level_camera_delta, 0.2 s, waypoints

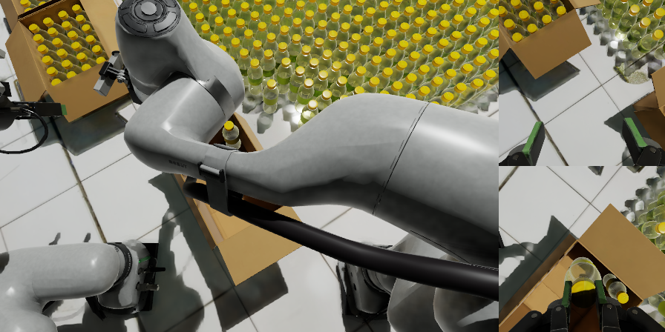R -215 559 280, -28 96 9, 28 0 96, 30. L -488 527 295, 0 88 48, 100 0 0, 91. Camera 929, -4 96 28, 100 4 0

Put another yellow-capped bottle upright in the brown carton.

R491493497500494502471
